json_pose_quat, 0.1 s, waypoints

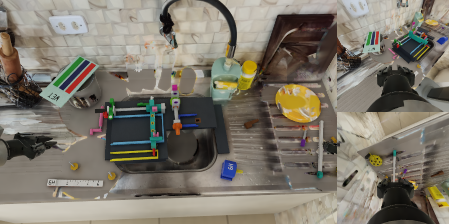R 452 -654 66, 51 -19 -84, 35 94 0, 30. L 468 305 159, 48 -38 -79, -64 -77 -1, 22. Camera 126 -62 952, 48 -2 -88, -4 -100 0
{"right": {"position": [0.452, -0.654, 0.066], "rotation": [0.281, 0.169, 0.943, -0.050], "gripper": 0.030}, "left": {"position": [0.468, 0.305, 0.159], "rotation": [0.103, 0.889, -0.324, 0.305], "gripper": 0.022}}

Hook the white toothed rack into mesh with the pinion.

{"right": {"position": [0.440, -0.650, 0.044], "rotation": [0.326, 0.166, 0.929, -0.060], "gripper": 0.029}, "left": {"position": [0.468, 0.304, 0.159], "rotation": [0.106, 0.890, -0.322, 0.304], "gripper": 0.021}}
